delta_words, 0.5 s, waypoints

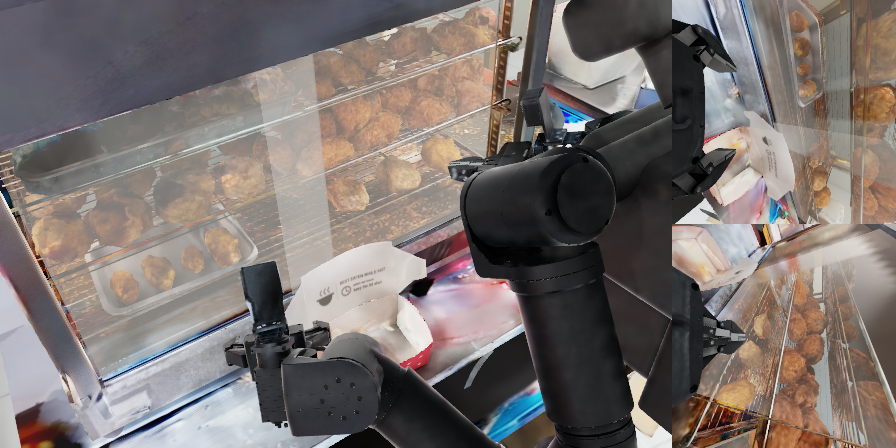R 167 593 869, -87 27 42, 44 2 90, 0. L -136 683 598, -13 58 81, 98 -2 18, 107. Camera 851, -5 62 78, 100 7 0

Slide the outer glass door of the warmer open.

R left 89 up 1 near 39 tipaway 1 cw 1
